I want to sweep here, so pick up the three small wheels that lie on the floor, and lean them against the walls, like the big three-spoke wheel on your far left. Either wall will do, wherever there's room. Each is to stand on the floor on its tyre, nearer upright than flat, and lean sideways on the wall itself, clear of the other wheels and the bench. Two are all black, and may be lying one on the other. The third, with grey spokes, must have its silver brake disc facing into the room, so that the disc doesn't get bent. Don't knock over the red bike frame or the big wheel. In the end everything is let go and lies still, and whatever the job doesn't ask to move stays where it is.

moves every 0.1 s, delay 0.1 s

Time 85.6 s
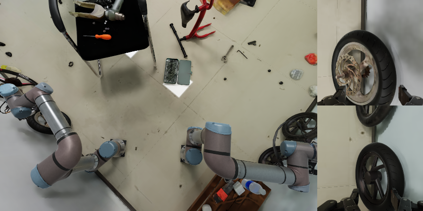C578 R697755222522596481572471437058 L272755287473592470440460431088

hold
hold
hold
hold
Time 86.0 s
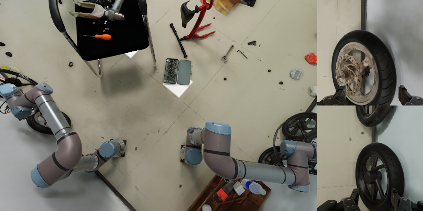C578 R697754222522596481572471437058 L272755287473592470440460431088

hold
hold
hold
hold
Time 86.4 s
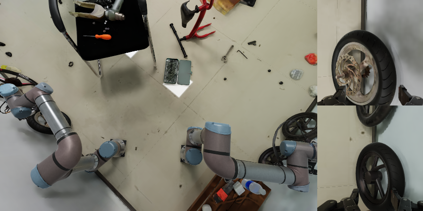C578 R697755222522596481572471437058 L272755287473592470440460431088

done
